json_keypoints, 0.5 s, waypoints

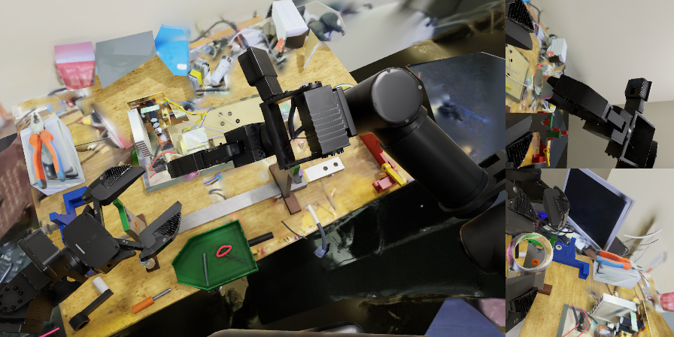R 428 84 262, 15 83 -54, 41 -55 -73, 50. L 402 121 267, 60 -79 -12, -80 -59 -12, 75. Camera 157 24 823, 40 -9 -91, -21 -98 0
{"right": {"points": [410.3, -15.7, 326.7, 414.2, 102.9, 287.6, 442.7, 64.7, 236.7]}, "left": {"points": [330.2, 216.3, 281.1, 363.5, 93.1, 261.5, 440.0, 148.9, 272.6]}}

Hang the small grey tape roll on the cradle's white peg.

{"right": {"points": [410.3, -15.7, 326.7, 423.1, 91.0, 271.8, 433.8, 76.6, 252.5]}, "left": {"points": [359.5, 181.0, 271.7, 408.1, 69.2, 253.6, 453.1, 101.8, 259.3]}}
